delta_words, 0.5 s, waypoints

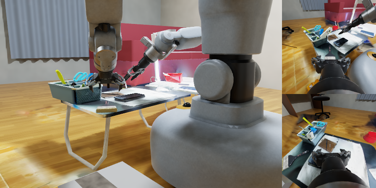R -77 177 1208, -65 71 28, 40 1 91, 101. L -142 176 916, -12 66 74, 99 0 16, 101. Camera 259, 0 20 98, 100 0 0

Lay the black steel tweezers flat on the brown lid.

R up 2 away 1 tipaway 0 open 1 L right 0 open 1
